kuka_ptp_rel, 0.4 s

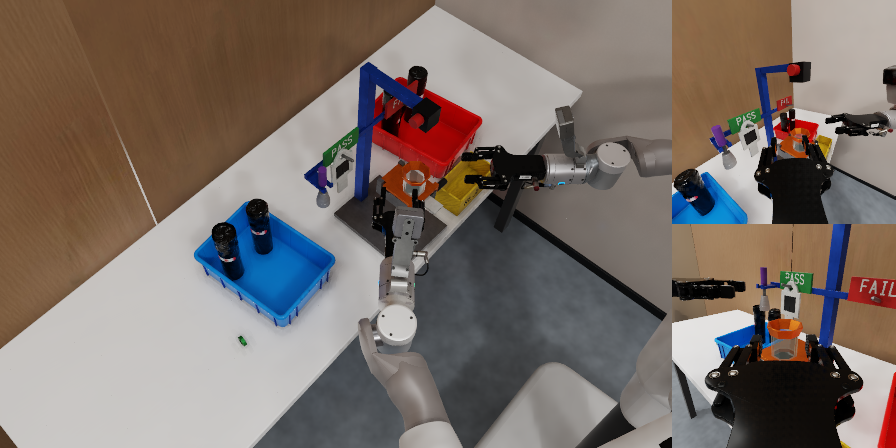R joints 34 61 -67 -101 56 -25 2, 489 -107 236, 72 69 1, 69 -72 2, 44. L joints -35 46 54 -92 -55 -10 -15, 534 51 266, 63 -78 0, -78 -63 0, 48. Camera 168 610 1183, 37 -40 -84, -73 -68 0

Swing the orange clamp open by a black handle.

R: PTP_REL {A1 -0.04, A2 0.32, A3 0.03, A4 -3.29, A5 0.50, A6 4.56, A7 -4.65}
R: GRIP(45.1)
L: PTP_REL {A1 -0.08, A2 0.10, A3 0.63, A4 0.33, A5 3.73, A6 -1.40, A7 0.76}
L: GRIP(47.9)
